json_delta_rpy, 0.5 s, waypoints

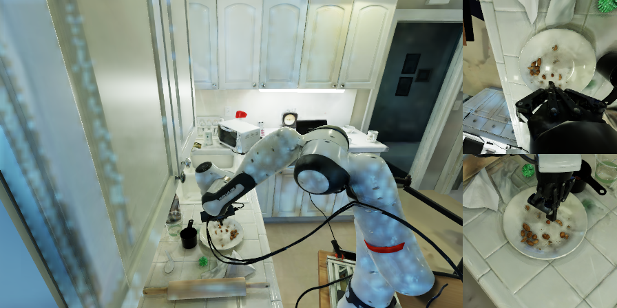R 569 -203 68, -11 -25 -96, 90 39 -20, 0. Camera 286 568 792, 27 -87 -41, -96 -29 0

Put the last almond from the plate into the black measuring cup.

{"arm": {"position": {"x": 28.9, "y": 23.5, "z": 14.9}, "rotation": {"roll": 3.7, "pitch": -0.8, "yaw": 9.0}}}
